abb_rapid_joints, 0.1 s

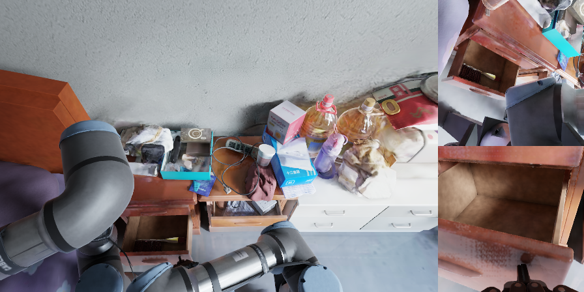R joints 26 -159 -133 22 35 95, 171 160 161, 74 34 -57, 38 -92 -7, 0. L joints 29 -68 -114 -128 82 98, 81 508 640, 43 -49 -76, 25 -74 62, 88. Camera -98 -43 1299, 64 2 -77, 1 -100 -2
T_ROB_R: MoveAbsJ [25.6,-159.0,-133.1,21.8,35.1,95.1], vmax, fine, tool0;
T_ROB_R: g_MoveTo 0.0;
T_ROB_L: MoveAbsJ [29.1,-68.0,-114.1,-127.9,82.2,97.7], vmax, fine, tool0;
T_ROB_L: g_MoveTo 87.5;

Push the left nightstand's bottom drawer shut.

T_ROB_R: MoveAbsJ [21.8,-160.8,-132.1,27.8,35.2,88.6], vmax, fine, tool0;
T_ROB_R: g_MoveTo 0.1;
T_ROB_L: g_MoveTo 87.6;
